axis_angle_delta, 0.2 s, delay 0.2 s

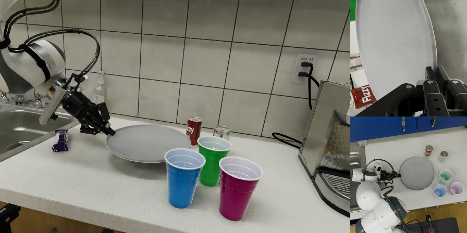R 541 50 67, 1 -82 -57, -1 57 -82, 9. Camera -28 -254 333, 94 16 -30, 19 -98 9

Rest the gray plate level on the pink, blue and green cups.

position: 0.3 -0.3 2.3; rotation: -1.00 0.00 -0.10 5.2; gripper: 0.0
